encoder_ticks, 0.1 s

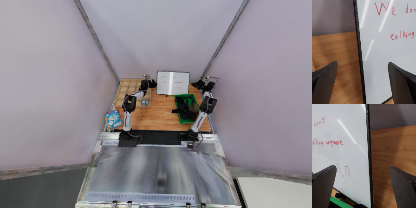R joints -26 135 103 19 -58 27, 592 -428 151, 84 53 -13, 34 -70 -62, 82. L joints -18 130 94 28 15 -21, 606 56 157, 84 -54 -12, -45 -80 40, 72. Camera -166 13 953, 51 2 -86, 2 -100 -1
1750,3588,3216,2259,1390,2355,82,1848,3528,3120,2372,2218,1809,72

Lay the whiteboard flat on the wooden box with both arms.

1759,3624,3248,2340,1394,2398,82,1841,3574,3131,2515,2175,1734,72
